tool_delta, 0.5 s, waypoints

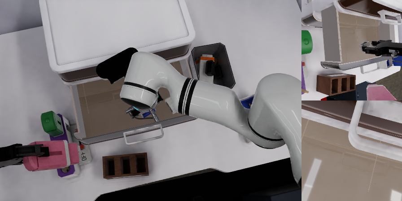R -12 828 220, 2 99 15, 86 -9 51, 54. L -225 643 74, 70 70 14, 69 -71 14, 33. Camera 978, 0 96 28, 100 0 0

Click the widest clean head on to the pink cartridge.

R496497520500500500460 L500500500500500500468
